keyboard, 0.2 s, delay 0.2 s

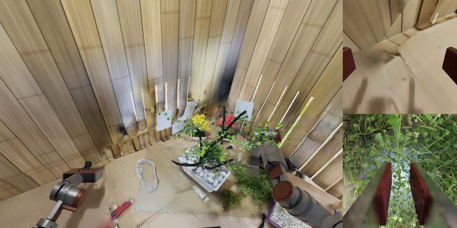R 480 880 498, 24 97 -10, -39 0 -92, 16. L -423 817 489, -1 68 73, 100 0 2, 84. Base. Camera 930, 0 65 76, 100 0 0

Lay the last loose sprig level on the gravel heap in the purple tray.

R> d5 r18 w1 x16
